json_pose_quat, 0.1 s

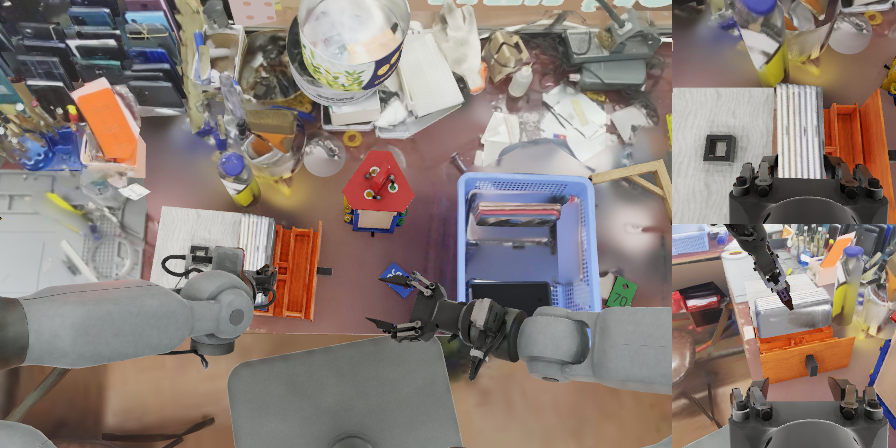R 307 -82 142, 40 71 -58, 87 -49 -1, 69. L 405 117 118, 39 -10 -92, -26 -97 0, 51. Camera 177 11 1228, 24 -4 -97, -18 -98 0
{"right": {"position": [0.307, -0.082, 0.142], "rotation": [0.232, -0.769, -0.447, -0.394], "gripper": 0.069}, "left": {"position": [0.405, 0.117, 0.118], "rotation": [0.024, 0.971, -0.127, 0.202], "gripper": 0.051}}

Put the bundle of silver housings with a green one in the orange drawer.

{"right": {"gripper": 0.071}, "left": {"position": [0.405, 0.117, 0.111], "rotation": [0.026, 0.970, -0.137, 0.200], "gripper": 0.009}}
